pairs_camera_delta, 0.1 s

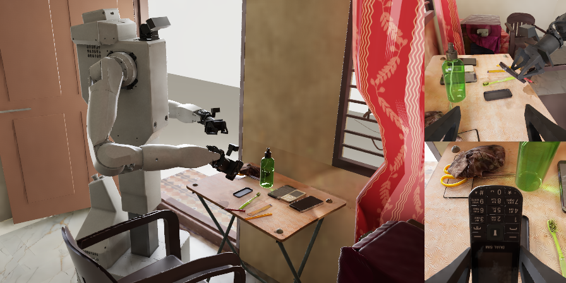R 96 138 1850, 46 38 80, 76 30 -58, 45. L 48 -47 2050, 47 43 -77, -88 11 -47, 62. Camera 889, 0 -94 -34

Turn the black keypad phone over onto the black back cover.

R: position x=+9 y=+5 z=+3 rotation rx=-6.9 ry=-0.8 rz=+4.8 grip=-11 | L: position x=-13 y=-8 z=+28 rotation rx=+3.9 ry=-8.1 rz=-1.2 grip=+1
